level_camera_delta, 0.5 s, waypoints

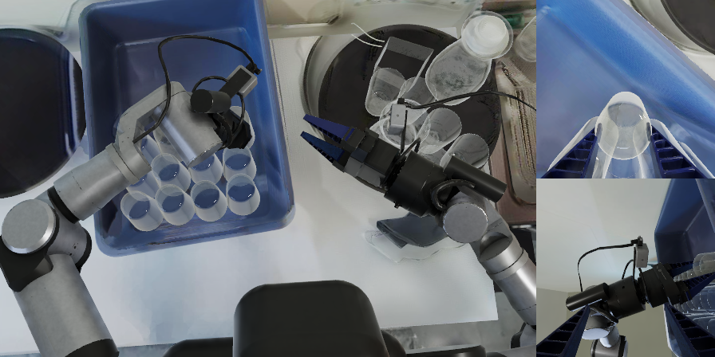R 67 977 300, -83 1 56, 0 100 -3, 84. L -66 1155 364, 26 91 32, 78 0 -63, 52. Camera 1269, 0 98 21, 100 0 0

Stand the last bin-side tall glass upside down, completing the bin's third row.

R500499500499500500501 L501502499500501500516
